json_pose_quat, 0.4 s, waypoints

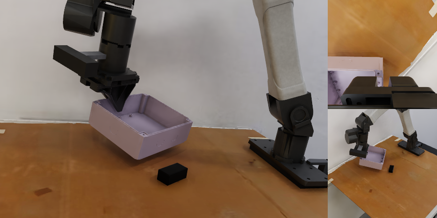R 343 -134 73, 6 -15 -99, 58 -80 16, 2. Camera 448 497 257, -30 -92 -27, -95 27 14
{"arm": {"position": [0.343, -0.134, 0.073], "rotation": [0.081, 0.949, 0.305, 0.006], "gripper": 0.002}}

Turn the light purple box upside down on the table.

{"arm": {"position": [0.358, -0.127, 0.135], "rotation": [0.248, 0.892, 0.366, 0.093], "gripper": 0.000}}
